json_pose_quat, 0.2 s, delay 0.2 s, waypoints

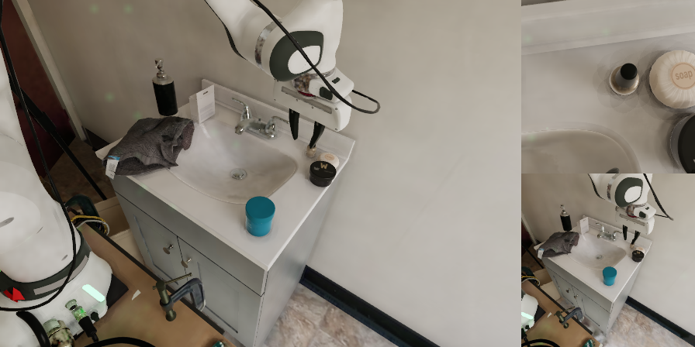R 556 -216 112, 13 -3 -99, -17 -99 1, 49. Camera -31 -419 548, 63 35 -69, 54 -84 7
{"arm": {"position": [0.556, -0.216, 0.112], "rotation": [0.011, 0.994, -0.084, 0.066], "gripper": 0.049}}

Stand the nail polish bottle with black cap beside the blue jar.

{"arm": {"position": [0.602, -0.212, 0.103], "rotation": [0.004, 0.996, -0.062, 0.067], "gripper": 0.048}}
